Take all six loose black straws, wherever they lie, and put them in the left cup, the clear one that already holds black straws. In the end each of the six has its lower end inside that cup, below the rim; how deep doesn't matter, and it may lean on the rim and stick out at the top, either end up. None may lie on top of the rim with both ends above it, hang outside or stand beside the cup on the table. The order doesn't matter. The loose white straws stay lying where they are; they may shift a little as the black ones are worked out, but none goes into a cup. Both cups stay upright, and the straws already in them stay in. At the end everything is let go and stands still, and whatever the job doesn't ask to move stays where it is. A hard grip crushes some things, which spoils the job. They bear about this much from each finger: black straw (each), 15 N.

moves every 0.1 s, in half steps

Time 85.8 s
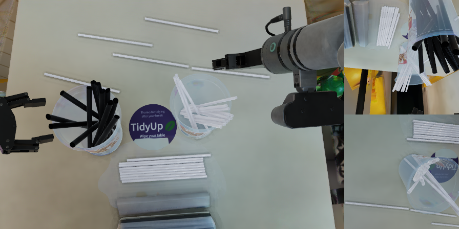C573 R529648320471590531404475484060e594570262 L449637290586544526471500596060e398624226

hold
hold
hold
hold
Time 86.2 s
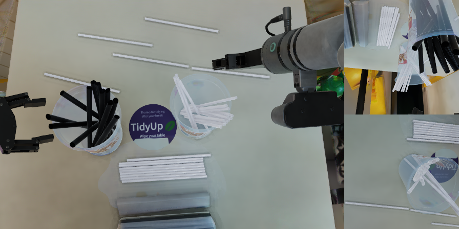C573 R529648320471590531404475484060e594570262 L449637290586544526471500596060e398624226

done
